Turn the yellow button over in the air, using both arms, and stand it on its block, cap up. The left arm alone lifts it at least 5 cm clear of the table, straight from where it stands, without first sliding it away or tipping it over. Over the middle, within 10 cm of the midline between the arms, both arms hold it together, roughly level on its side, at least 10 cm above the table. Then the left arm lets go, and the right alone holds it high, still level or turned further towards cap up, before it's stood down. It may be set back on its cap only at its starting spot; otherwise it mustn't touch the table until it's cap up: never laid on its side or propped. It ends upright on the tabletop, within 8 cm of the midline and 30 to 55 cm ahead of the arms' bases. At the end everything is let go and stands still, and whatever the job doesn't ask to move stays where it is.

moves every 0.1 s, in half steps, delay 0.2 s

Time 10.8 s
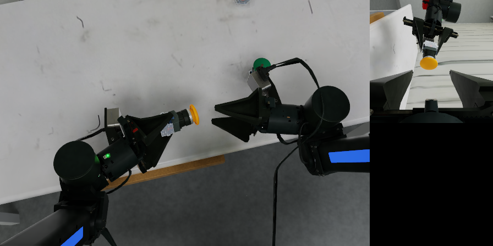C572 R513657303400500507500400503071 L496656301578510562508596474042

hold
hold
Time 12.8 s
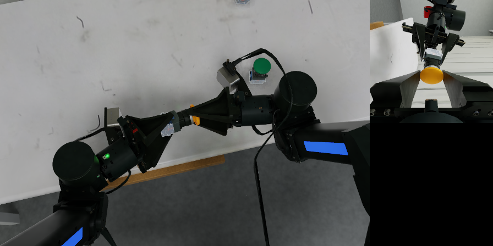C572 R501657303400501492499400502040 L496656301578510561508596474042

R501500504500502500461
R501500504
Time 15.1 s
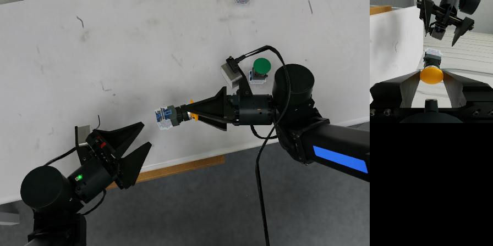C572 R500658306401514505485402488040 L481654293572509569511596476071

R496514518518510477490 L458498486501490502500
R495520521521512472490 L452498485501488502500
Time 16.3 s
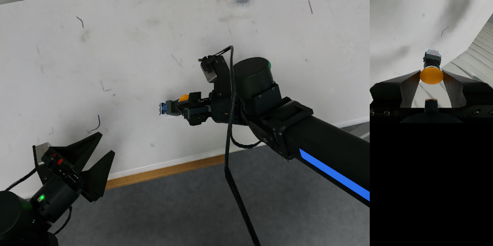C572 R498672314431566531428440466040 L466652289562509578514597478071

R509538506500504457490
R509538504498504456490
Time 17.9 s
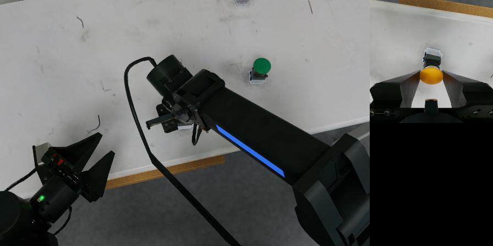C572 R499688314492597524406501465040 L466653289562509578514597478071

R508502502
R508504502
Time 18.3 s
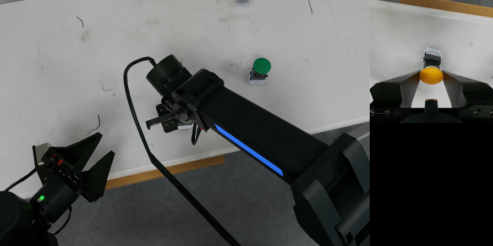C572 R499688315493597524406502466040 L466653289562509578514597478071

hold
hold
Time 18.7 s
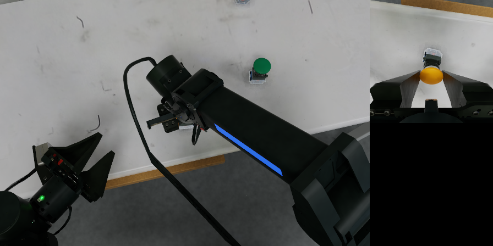C572 R500688315494597524406502466040 L466653289562509578514597478071

R500506500
R500512500
R500516500
R500518500
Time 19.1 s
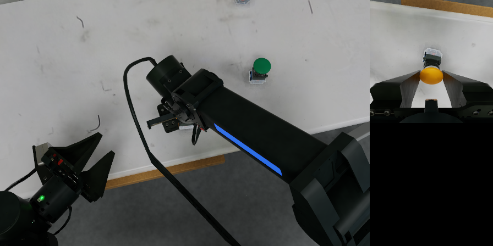C572 R500689315494597524406503467040 L466653289562509578514597478071

R500524498
R500500500500500500490
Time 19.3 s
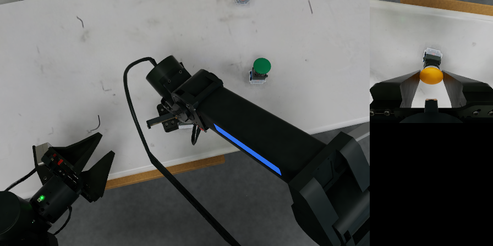C572 R500689315494597525406503467040 L466653289562509578514597478071

R500500500
hold
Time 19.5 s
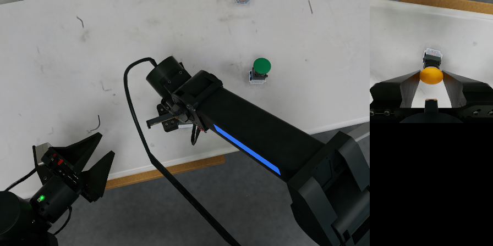C572 R499690316494597525406503467040 L466653289562509578514597478071

R500504498
R501506496
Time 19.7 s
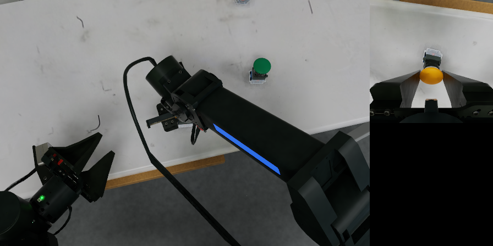C572 R499689316494596526406503467040 L466653289562509578514597478071

R501506496
R501506496500500500519
R501506496500500500519
R501504496498500500515
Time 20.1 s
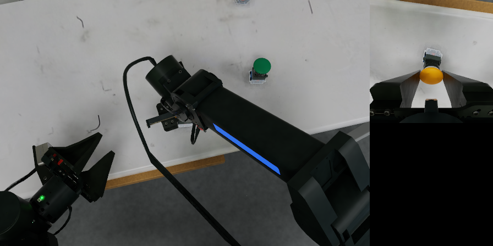C572 R499689316494596526406503467042 L466653289562509578514597478071

hold
hold
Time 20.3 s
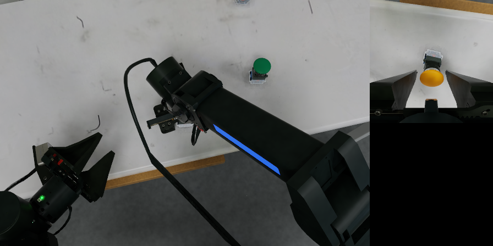C572 R500690316494597525406503467057 L466653289562509578514597478071

hold
hold
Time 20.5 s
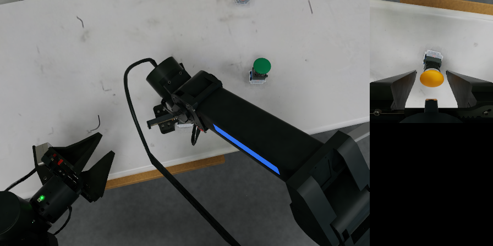C572 R500690316494597525406503467057 L466653289562509578514597478071

R500472498500500500509
R503448497500500500509
R530418497501500502505
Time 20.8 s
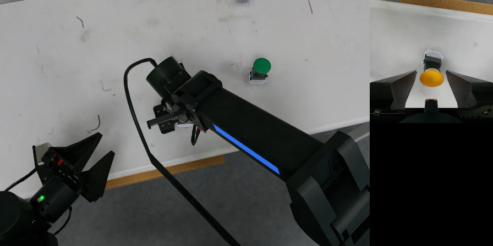C572 R500689315495597525406503467061 L466653289562509578514597478071

R554402496
R580406500
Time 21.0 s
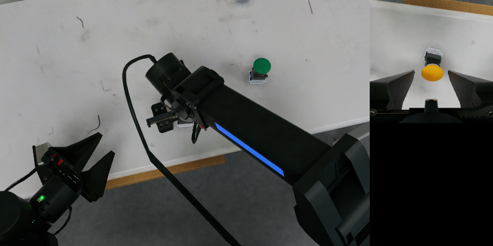C572 R501682315494597525405502468065 L466653289562509578514597478071

R591418497
R557454495
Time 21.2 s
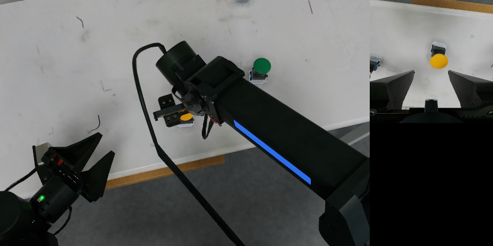C572 R508672316493596527405501469065 L466653289562509578514597478071

R520484494
R499502494
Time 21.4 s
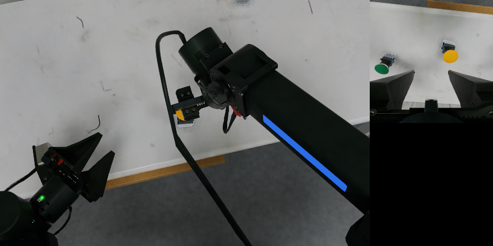C572 R515665316493596526405502469065 L466653289562509578514597478071

R499502496
R501502496
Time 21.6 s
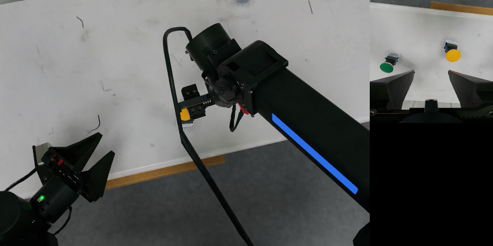C572 R515665315493596526405502469065 L466653289562509578514597478071

hold
hold
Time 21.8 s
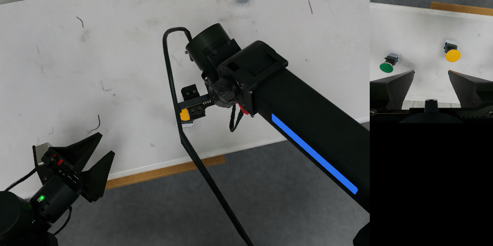C572 R515666315493596526405502468065 L466653289562509578514597478071

hold
hold
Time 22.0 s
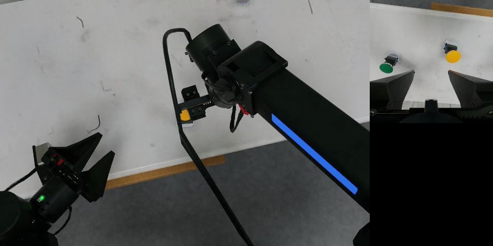C572 R515666315493596525405502468065 L466653289562509578514597478071

hold
hold
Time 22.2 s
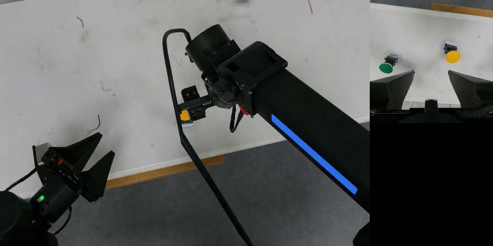C572 R515666315493597525405502468065 L466653289562509578514597478071

hold
hold
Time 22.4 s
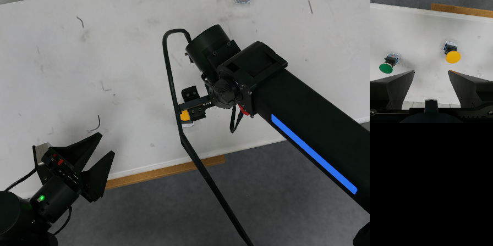C572 R515666315493597525405502468065 L466653289562509578514597478071

hold
hold
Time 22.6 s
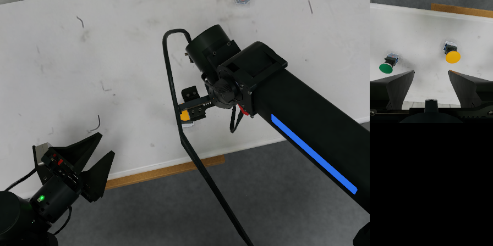C572 R515666315493597525405502468065 L466653289562509578514597478071

hold
hold
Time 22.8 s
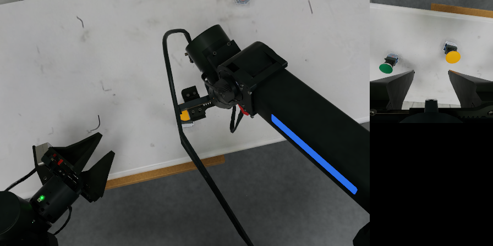C572 R515666315493597525405502468065 L466653289562509578514597478071

hold
hold
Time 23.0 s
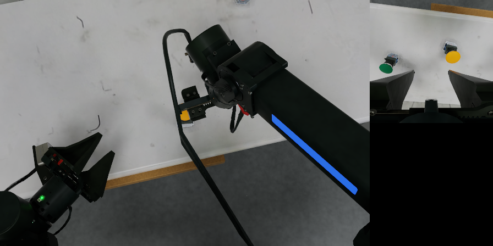C572 R515666315493597525405502468065 L466653289562509578514597478071

done
